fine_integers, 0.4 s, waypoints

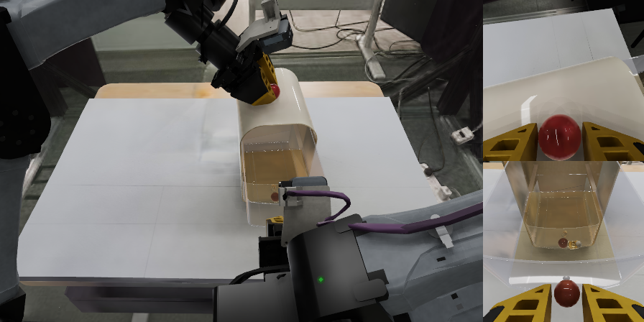R 137 -128 144, 89 5 -44, 6 -100 0, 17. L 338 -104 226, -12 -73 -67, -99 15 1, 27. Camera -124 -69 559, 67 2 -74, 1 -100 -1
13702,-12807,14354,-26440,-768,-16392,1715,33761,-10362,22615,15753,-18248,6883,2658

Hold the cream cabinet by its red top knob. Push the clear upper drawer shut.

16215,-12568,14358,-26482,-790,-16335,0,33769,-10367,22620,15892,-18251,6817,1638
